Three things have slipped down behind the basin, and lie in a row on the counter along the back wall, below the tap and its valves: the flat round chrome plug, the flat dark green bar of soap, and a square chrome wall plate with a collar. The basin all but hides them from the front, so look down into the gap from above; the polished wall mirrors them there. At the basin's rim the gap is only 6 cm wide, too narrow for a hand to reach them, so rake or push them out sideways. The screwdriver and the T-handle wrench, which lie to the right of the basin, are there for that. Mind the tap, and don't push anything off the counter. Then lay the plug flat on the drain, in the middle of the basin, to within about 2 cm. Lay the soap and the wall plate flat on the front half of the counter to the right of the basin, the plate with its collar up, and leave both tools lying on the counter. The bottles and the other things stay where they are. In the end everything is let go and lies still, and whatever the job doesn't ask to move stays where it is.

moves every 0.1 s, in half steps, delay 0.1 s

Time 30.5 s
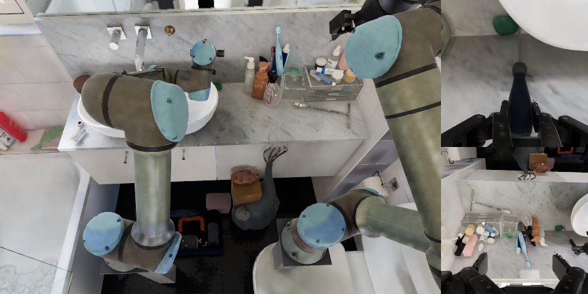C559 R576611397497586551400500495087 L482694487501563577400499502034

L532498502500502494490
L526498502
L520498501500500496490
L506496500
L494494500500502496490
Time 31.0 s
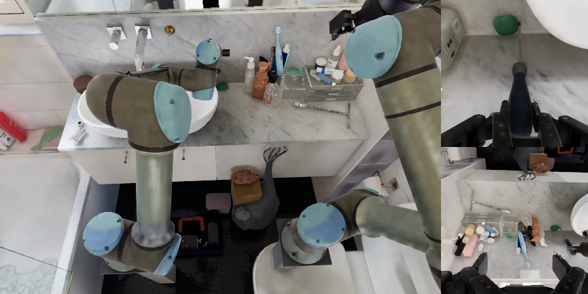C559 R576611397497586551400500495087 L487694487504564577400502503034

L480492499502502494490
L472488500502502494490
L470490498502502494490
L470488498502502494490
L468490498501502492490
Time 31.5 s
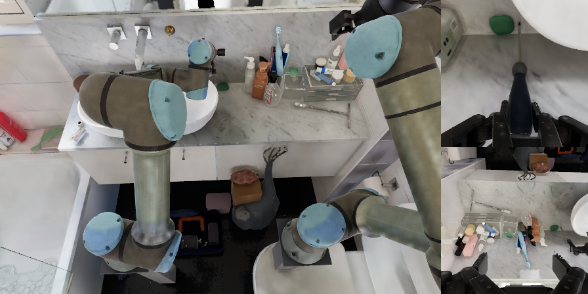C559 R576611397497586551400500495087 L482693487508563577400507505034

L468488498501502492490
L476490500502502494490
L476492498502502494490
L474494498502502494490
L468494498501502492490
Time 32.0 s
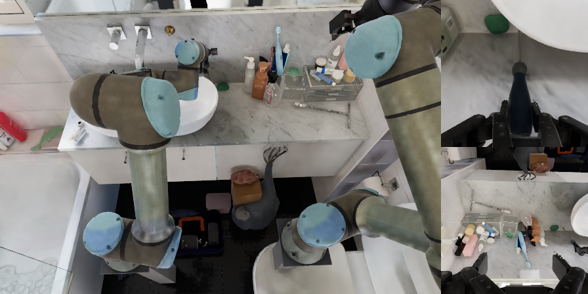C559 R576611397497586551400500495087 L476693486512563577401511506034

L470492498501502492490
L468494498501502492490
L468494498502504494490
L468494500502504494490
L470492500501504492490
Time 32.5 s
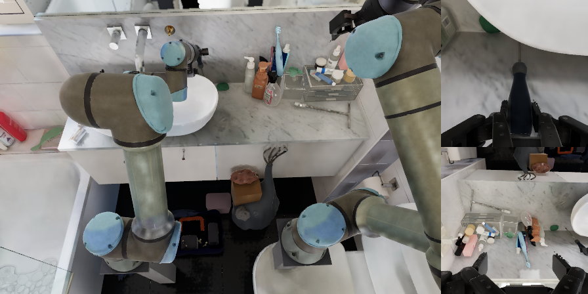C559 R576611397497586551400500495087 L468693486518562577402517509034

L472490498501502492490
L472490498502502494490
L474488498502502496490
L476488500502502496490
L480488499502502496490
